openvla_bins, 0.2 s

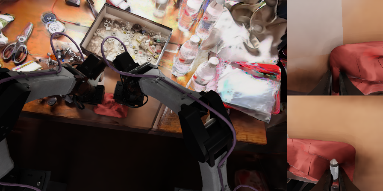R -76 22 872, -34 34 88, 93 27 25, 9. L -177 16 881, 12 28 95, 98 10 -15, 9. Camera 850, 12 -38 -92

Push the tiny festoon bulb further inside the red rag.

128 127 128 128 128 128 18 128 128 128 128 128 128 17
